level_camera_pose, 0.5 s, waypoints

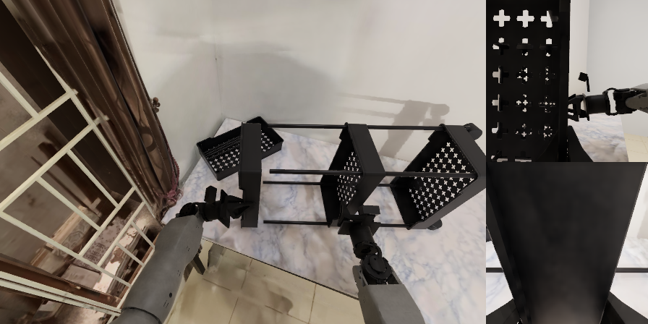R 328 685 361, 5 16 99, 100 0 -5, 46. L 13 642 343, 92 -39 -3, -4 -2 -100, 5. Base. Head 0 52. Camera 833, -1 79 62, 100 2 0
R582671340505516599600500495046 L503660336592461497496498400005 B500500500 E500500

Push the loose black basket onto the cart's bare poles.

R582671340505516599600500495002 L504660336592461496495499400000
